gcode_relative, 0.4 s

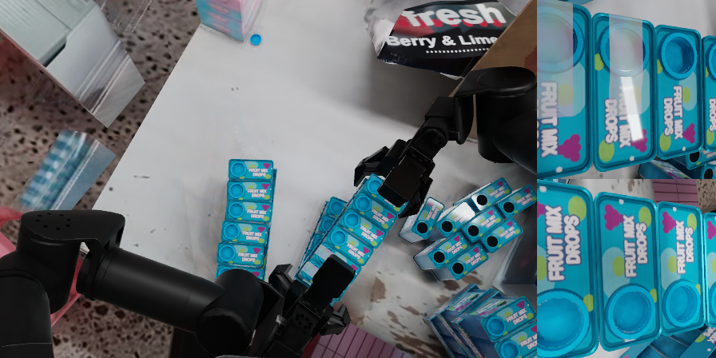R 355 -151 113, -44 25 -86, 50 87 0, 87. L 183 -53 115, 41 -24 -88, -49 -87 1, 107. Camera 176 30 1057, 20 2 -98, 12 -99 0

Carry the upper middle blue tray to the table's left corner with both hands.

T1 G91 G1 X0.0 Y0.0 Z0.0 A0.0 B0.0 C0.0 S72.2
T2 G91 G1 X0.5 Y-0.2 Z0.6 A0.2 B0.0 C-0.2 S71.5
